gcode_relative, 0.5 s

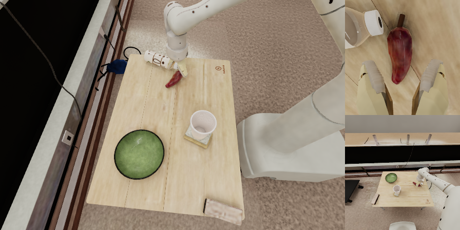R 574 -254 70, -1 0 -100, -86 52 0, 84. Camera 559 325 703, 3 -46 -89, -100 -6 0

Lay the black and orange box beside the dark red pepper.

G91 G1 X0.3 Y-0.4 Z40.1 A0.0 B0.0 C0.0 S84.9
